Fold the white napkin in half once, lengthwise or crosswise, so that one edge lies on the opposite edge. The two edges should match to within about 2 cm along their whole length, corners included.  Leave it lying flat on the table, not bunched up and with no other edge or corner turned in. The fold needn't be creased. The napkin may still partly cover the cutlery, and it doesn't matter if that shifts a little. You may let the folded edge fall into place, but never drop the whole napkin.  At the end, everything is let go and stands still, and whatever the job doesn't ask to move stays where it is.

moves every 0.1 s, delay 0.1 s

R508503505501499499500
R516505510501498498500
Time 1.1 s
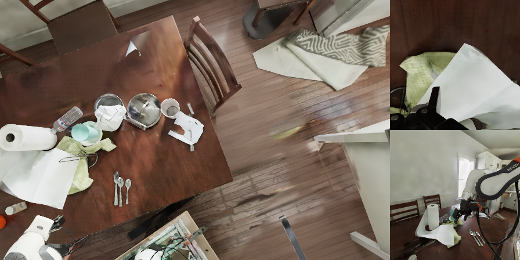C587 R350786169476597508408481465084e447677092

R530509518502495495495
R543512527503493494495
R555516534504492492490
R563518537505490490495
R568519539505489489491
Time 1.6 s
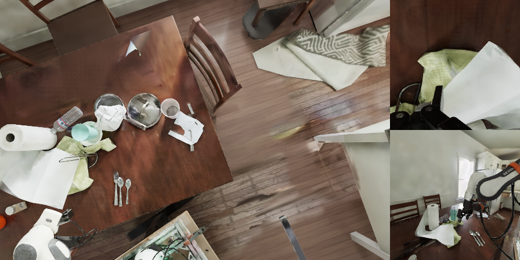C587 R363791178482598510410488459074e447677093

R569520539505489489495
R568520540505489490492
R567520540505489490500
R566521541505488490492
R566521541506488490500
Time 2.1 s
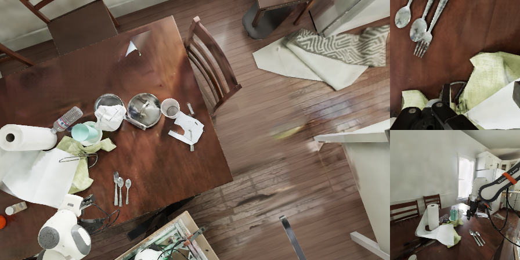C587 R388798192494599514415502448064e447677096

R566521542506488490492
R566522541505488490500
R566522541505488489492
R566522542505488489500
R565521543505488489492
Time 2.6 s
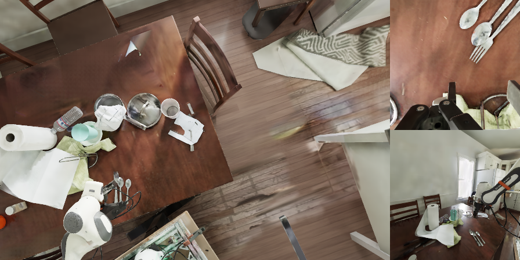C587 R413806207504598520423516438050e445677104

R565521544505488490500
R565520546505488490492
R565520547505488490500
R566521548505488489492
R566521548505488489500
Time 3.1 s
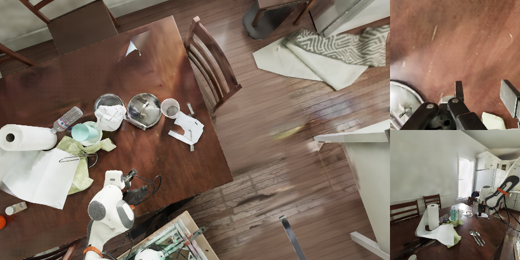C587 R437813220513595527435529430040e445679117

R565523549504489489493
R565524549504489490500
R564528549503490491494
R564532549503491492500
R562538547503493494500
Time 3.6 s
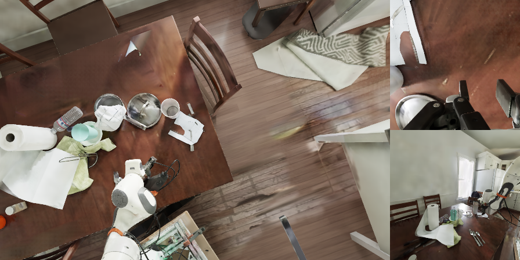C587 R460821235520592533446539425031e447685134

R560542547502494495500
R556545544501495497500
R553545543501496498500
R545540539501497499500
R537534535
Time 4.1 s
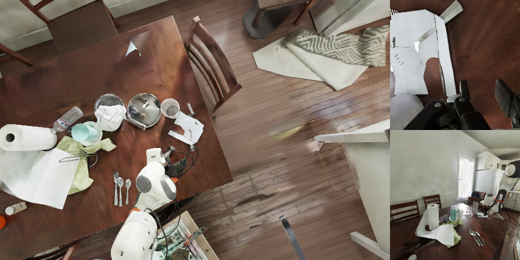C587 R481836246523591534451541423031e451696152

R526525529
R517517525
R509509519
R504503514
R502500510
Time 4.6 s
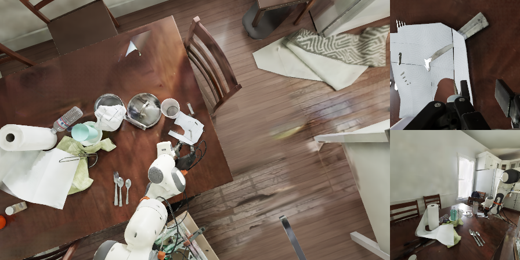C587 R488844252523591534451541423031e456703159

R502498508
R502498507
R502499506
R502499505
R501500503
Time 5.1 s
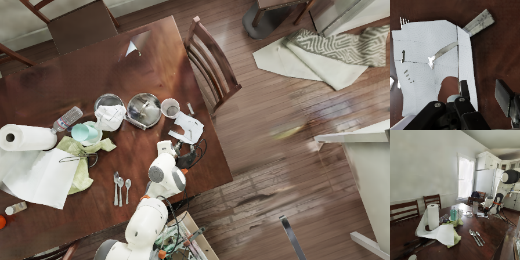C587 R488843254523591535452542423031e457704160

R500501502
hold
hold
hold
hold
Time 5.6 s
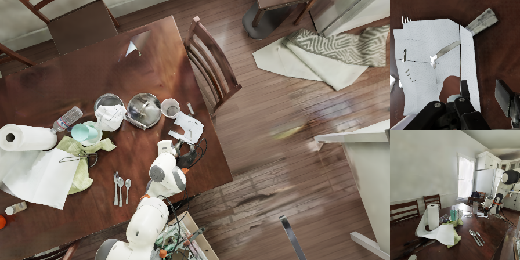C587 R488843254522591535452542423031e457705161

hold
R500502501
R500504503
R500505504
R500507505
R500508506
R500508506
R500508507
R500509507
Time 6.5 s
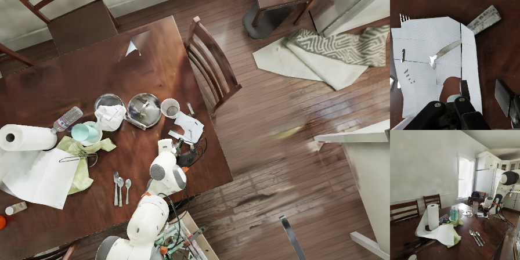C587 R488846256522591535452542423031e457707162

R500508506
R500508506
R500508506
R499507506
R499507507
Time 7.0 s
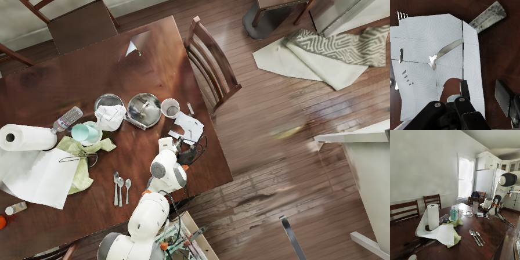C587 R488849258522591535452542423031e458709164

R499508507
R500507506
R500508506
R500508507501501500500
R499507507
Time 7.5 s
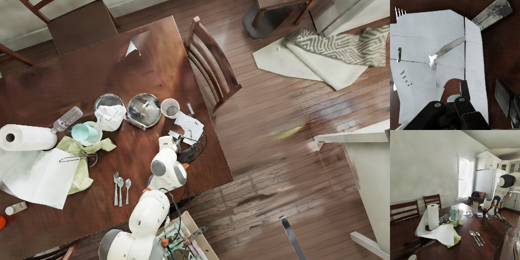C587 R488851260522591535452542423031e458712166

R499508505
R499508503
R500508502
R500508501
R501508501
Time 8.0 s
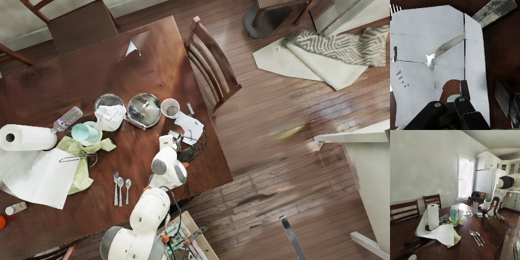C587 R488854261521591536452542423031e458714167

R500500500500500500500
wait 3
R500499499500501499500
R501498499
R501498499499501499469
R501498499499501499469
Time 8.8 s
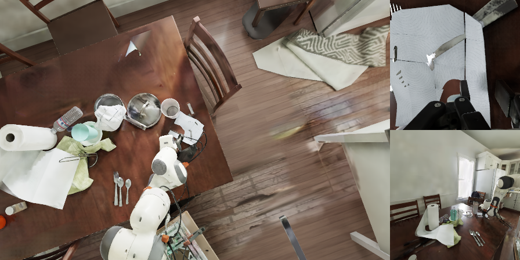C587 R488854261521591536452542423027e458714168

R501498499499501499472
R501498499499501499482
R501498499499501499491
R501498499499501499491
R500498499499501499491
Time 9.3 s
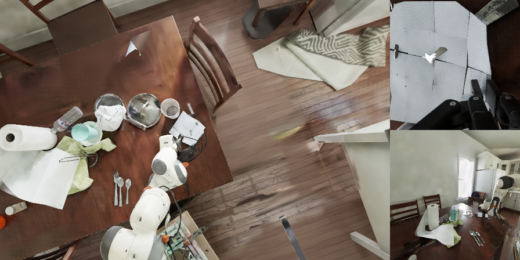C587 R488853261521591536452542423009e458714168

R500498499
R500498499
R500498499
R501498498
R501488497
